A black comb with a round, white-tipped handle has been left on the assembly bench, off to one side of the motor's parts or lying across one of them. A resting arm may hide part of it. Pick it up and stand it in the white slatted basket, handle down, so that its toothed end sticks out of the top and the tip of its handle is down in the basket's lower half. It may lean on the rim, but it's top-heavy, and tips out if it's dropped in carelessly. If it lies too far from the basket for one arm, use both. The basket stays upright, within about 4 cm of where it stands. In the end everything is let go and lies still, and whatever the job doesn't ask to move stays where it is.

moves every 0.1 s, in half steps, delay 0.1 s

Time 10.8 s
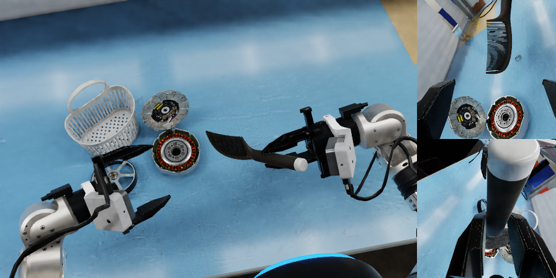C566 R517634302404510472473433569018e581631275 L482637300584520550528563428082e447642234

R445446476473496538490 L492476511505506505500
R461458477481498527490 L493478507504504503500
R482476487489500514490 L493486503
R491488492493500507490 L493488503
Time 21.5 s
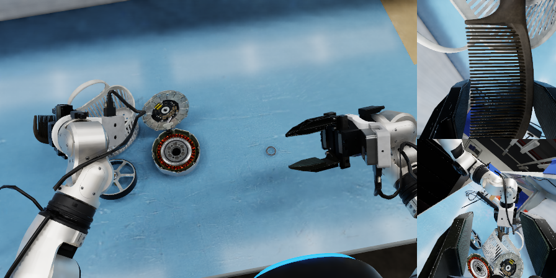C566 R526626302406482471487440579043e582632273 L433653326447569548498556417053e447626261

L502504500
L504504501
L504504501
L504504501
L504504501
L504504501
L504504501
L504502501
L504502501
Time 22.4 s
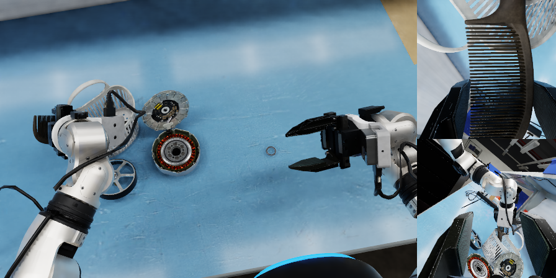C566 R526626302406482471487440579043e582632273 L433653326446569548498556417053e447626261

hold
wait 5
L500500500500500500524
L500500500500500500524
L500500500500500500519
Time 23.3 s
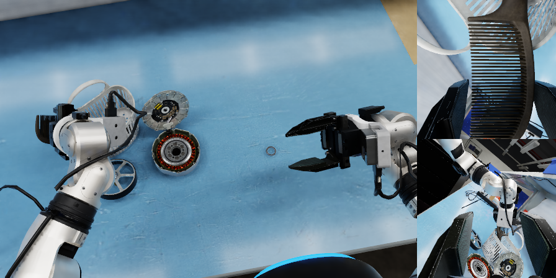C566 R526626302406482471487440579043e582632273 L433653326446569549497556417064e448626261

hold
hold
hold
hold
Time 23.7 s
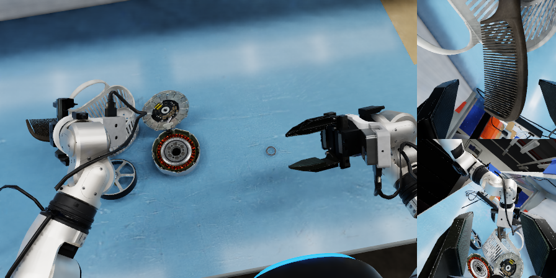C566 R526626302406482471487440579043e582632273 L433653326446569549497556417075e447626260

L500488490
L501476480
L492470476
L481470479
L484484485
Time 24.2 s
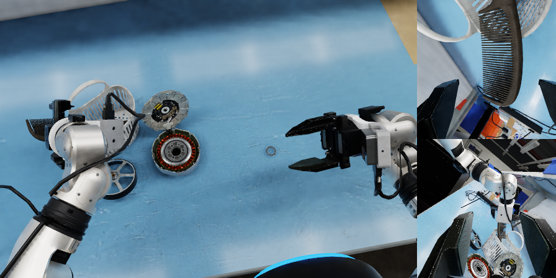C566 R526626302406482471487440579043e582632273 L432650323446568549496556417075e446625259

L495494493
hold
hold
hold
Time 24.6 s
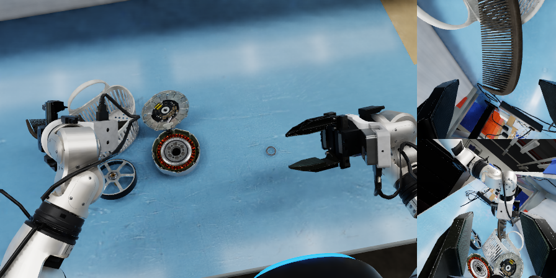C566 R526626302406482471487440579043e582632273 L431648322446568549496556417075e444624257

hold
hold
hold
hold
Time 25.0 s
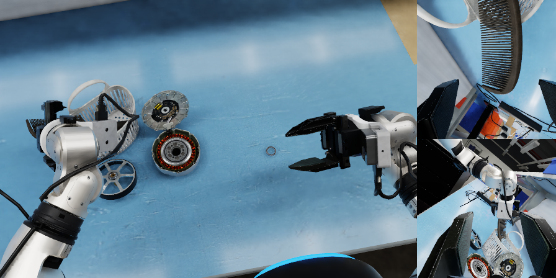C566 R526626302406482471487440579043e582632273 L431648321446569549497556417075e444623257

hold
hold
hold
hold
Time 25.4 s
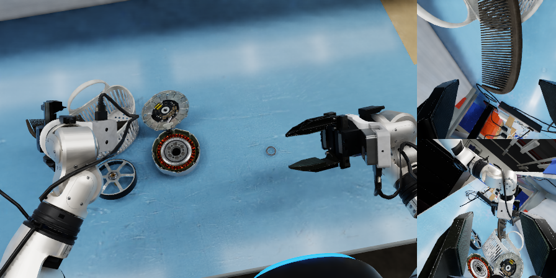C566 R526626302406482471487440579043e582632273 L431648321446569549497556417075e444623257

hold
hold
hold
hold
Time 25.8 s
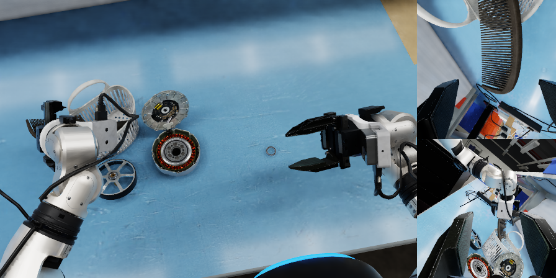C566 R526626302406482471487440579043e582632273 L431648321446569549497556417075e444623257

done
